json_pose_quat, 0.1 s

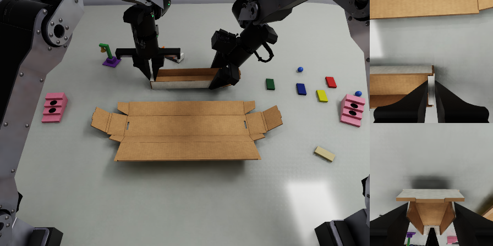R 430 -78 18, 4 53 -85, -100 6 -1, 53. L 438 91 22, 1 -3 -100, 5 100 -3, 8. Camera -88 8 471, 62 -1 -78, -2 -100 0
{"right": {"position": [0.430, -0.078, 0.018], "rotation": [0.204, -0.660, 0.699, 0.187], "gripper": 0.053}, "left": {"position": [0.438, 0.091, 0.022], "rotation": [0.003, 0.027, 1.000, -0.014], "gripper": 0.008}}

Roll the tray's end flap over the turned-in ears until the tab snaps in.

{"right": {"position": [0.429, -0.076, 0.017], "rotation": [0.203, -0.661, 0.698, 0.186], "gripper": 0.052}, "left": {"position": [0.439, 0.090, 0.022], "rotation": [0.005, 0.026, 1.000, -0.002], "gripper": 0.000}}
